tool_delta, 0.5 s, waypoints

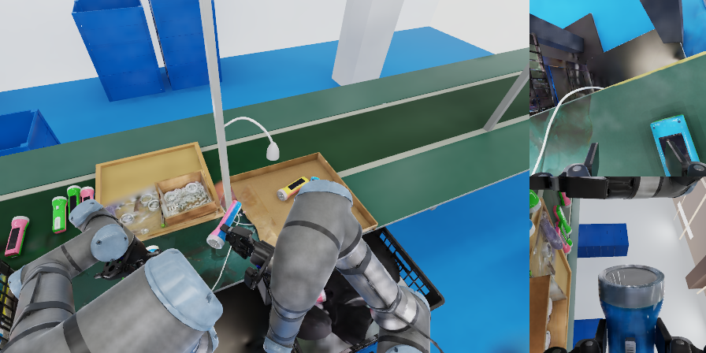R -114 737 479, -86 -9 51, 9 -100 -4, 44. L -330 860 399, 38 92 -10, -93 37 -7, 60. Camera 962, 1 72 70, 100 -1 0

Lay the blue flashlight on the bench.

R500500500500500500460 L442371466557519534500
